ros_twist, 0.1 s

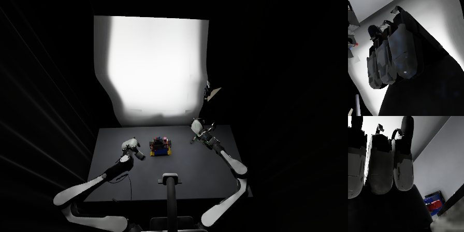R 661 -269 195, 61 -29 -74, -60 -78 -18, 89, tips 24 135 75, 30 18 84, 25 75 10, 40 75 -2, 55 74 -17. L 423 182 202, 28 -76 -59, 89 43 -13, 90, tips 27 -134 72, 31 -16 78, 16 -73 11, 30 -72 -4, 44 -72 -18. Camera -43 -9 1192, 62 -3 -79, -2 -100 3

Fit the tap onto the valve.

right_twist: {linear: {x: 0.007, y: -0.037, z: -0.139}, angular: {x: -0.25, y: 0.14, z: -0.02}}
right_gripper: {position: 0.095}
right_thumb: {thumb_x: 0.000, thumb_y: 0.000, thumb_z: 0.000}
right_index: {index_x: 0.000, index_y: 0.000, index_z: 0.000}
right_middle: {middle_x: 0.000, middle_y: 0.000, middle_z: 0.000}
right_ring: {ring_x: 0.000, ring_y: 0.000, ring_z: 0.000}
right_little: {little_x: 0.000, little_y: 0.000, little_z: 0.000}
left_twist: {linear: {x: 0.000, y: 0.000, z: 0.000}, angular: {x: 0.00, y: 0.00, z: 0.00}}
left_gripper: {position: 0.095}
left_thumb: {thumb_x: 0.000, thumb_y: 0.000, thumb_z: 0.000}
left_index: {index_x: 0.000, index_y: 0.000, index_z: 0.000}
left_middle: {middle_x: 0.000, middle_y: 0.000, middle_z: 0.000}
left_ring: {ring_x: 0.000, ring_y: 0.000, ring_z: 0.000}
left_little: {little_x: 0.000, little_y: 0.000, little_z: 0.000}
